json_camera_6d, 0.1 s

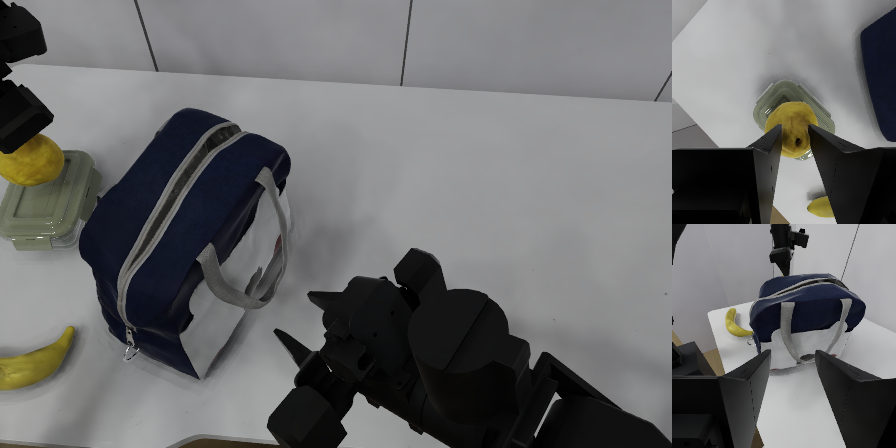R -28 83 519, -73 -28 62, 62 -65 43, 40. L -368 -119 699, 9 41 91, 70 62 -35, 22. Camera 673, 0 -57 -82
{"right": {"position": [-0.028, 0.083, 0.519], "rotation": [-0.285, -0.703, -0.652, 0.620, -0.654, 0.434], "gripper": 0.040}, "left": {"position": [-0.368, -0.119, 0.699], "rotation": [0.705, -0.670, 0.232, 0.703, 0.617, -0.354], "gripper": 0.022}}

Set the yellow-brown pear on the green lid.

{"right": {"position": [-0.028, 0.083, 0.519], "rotation": [-0.283, -0.704, -0.651, 0.621, -0.652, 0.435], "gripper": 0.040}, "left": {"position": [-0.367, -0.118, 0.702], "rotation": [0.701, -0.674, 0.231, 0.707, 0.614, -0.352], "gripper": 0.015}}
